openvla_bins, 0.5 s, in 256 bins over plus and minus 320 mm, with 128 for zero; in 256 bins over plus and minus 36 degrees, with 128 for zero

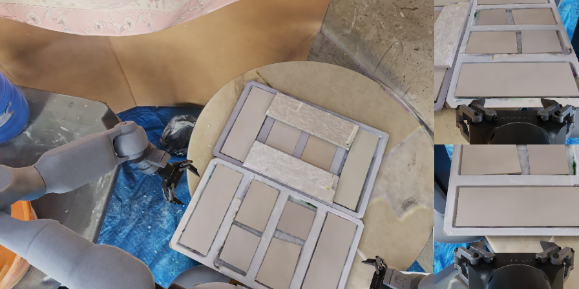R 411 399 1089, -31 20 93, 43 -84 33, 102. L -77 148 1174, 56 53 64, -43 84 -32, 101. Camera 1261, 0 -37 -93

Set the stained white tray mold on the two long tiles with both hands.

128 128 128 128 128 128 255 112 133 130 128 128 128 255
